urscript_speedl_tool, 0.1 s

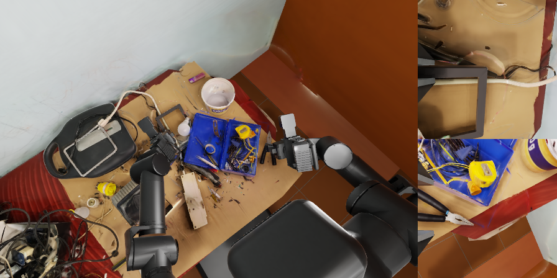R 262 896 262, -10 90 43, 97 0 24, 55. L -193 992 336, -13 81 58, 83 -24 51, 17. Camera 1033, 0 95 30, 100 0 0

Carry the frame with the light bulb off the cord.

speedl(in_tool([0.000, 0.000, 0.000, 0.00, 0.00, 0.00]), a=5) # right
rq_move(122) # right
speedl(in_tool([0.000, 0.000, 0.000, 0.00, 0.00, 0.00]), a=5) # left
rq_move(255) # left
